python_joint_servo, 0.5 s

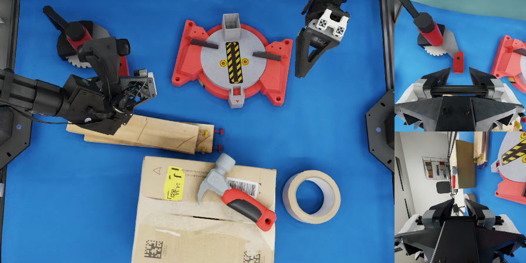R joints -55 9 33 56 96 -46, 85 -191 176, -87 37 -34, 33 -8 -94, 30. L joints -3 13 38 44 59 -135, 111 175 50, 65 11 -75, 19 -98 2, 53. Camera -178 7 784, 23 0 -97, 2 -100 1
right.servo_j([-0.958, 0.164, 0.568, 0.971, 1.669, -0.798])
right.gripper.move(0.030)
left.servo_j([-0.058, 0.228, 0.670, 0.775, 1.025, -2.349])
left.gripper.move(0.053)

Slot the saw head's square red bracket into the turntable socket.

left.servo_j([-0.015, 0.293, 0.699, 0.842, 0.990, -2.387])
left.gripper.move(0.054)
